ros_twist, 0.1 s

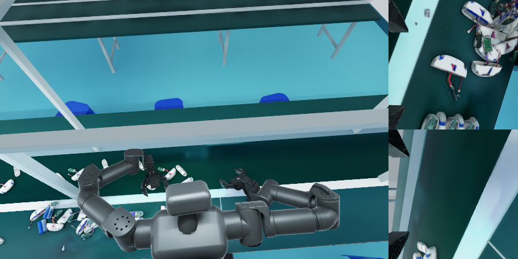R 341 -228 122, 62 36 -70, -50 87 1, 108. L 268 196 77, -49 -6 -87, -28 95 10, 108. Camera -124 -33 1388, 54 -2 -84, -6 -100 -2

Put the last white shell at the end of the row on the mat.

right_twist: {linear: {x: 0.000, y: 0.000, z: 0.000}, angular: {x: 0.00, y: 0.00, z: 0.00}}
right_gripper: {position: 0.108}
left_twist: {linear: {x: 0.106, y: -0.200, z: -0.016}, angular: {x: 0.13, y: -0.29, z: 0.44}}
left_gripper: {position: 0.108}
